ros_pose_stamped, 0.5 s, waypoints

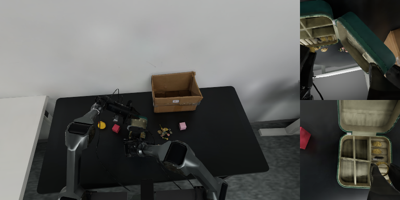R 303 30 53, 49 -14 -86, -22 -98 4, 21. L 430 35 110, -6 -78 -62, 96 -21 18, 18. Camera -80 -5 1050, 55 -4 -83, -5 -100 1
right_pose: {position: {x: 0.3028, y: 0.0304, z: 0.0527}, orientation: {x: 0.959, y: -0.102, z: 0.260, w: 0.046}}
right_gripper: {position: 0.0212}
left_pose: {position: {x: 0.4302, y: 0.0347, z: 0.1097}, orientation: {x: 0.726, y: 0.532, z: -0.282, w: 0.332}}
left_gripper: {position: 0.0179}

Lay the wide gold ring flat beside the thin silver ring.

right_pose: {position: {x: 0.3029, y: 0.0277, z: 0.0381}, orientation: {x: 0.960, y: -0.099, z: 0.260, w: 0.047}}
right_gripper: {position: 0.0173}
left_pose: {position: {x: 0.4303, y: 0.0347, z: 0.1098}, orientation: {x: 0.726, y: 0.532, z: -0.282, w: 0.332}}
left_gripper: {position: 0.0164}
